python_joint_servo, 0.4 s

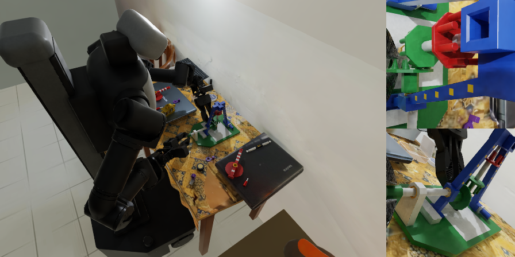R joints 42 -26 33 -121 -50 -12 -4, 253 -16 56, 82 47 -32, 5 -62 -78, 16. L joints -26 36 -42 -104 3 37 -57, 422 27 41, 6 -69 -72, -100 -8 0, 15. Camera -62 -707 959, 30 60 -74, 89 -45 0
right.servo_j([0.740, -0.448, 0.577, -2.113, -0.879, -0.215, -0.067])
right.gripper.move(0.016)
left.servo_j([-0.453, 0.627, -0.730, -1.816, 0.049, 0.653, -0.997])
left.gripper.move(0.015)

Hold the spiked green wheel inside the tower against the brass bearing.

right.gripper.move(0.000)
left.servo_j([-0.460, 0.634, -0.723, -1.837, 0.054, 0.673, -1.005])
left.gripper.move(0.000)
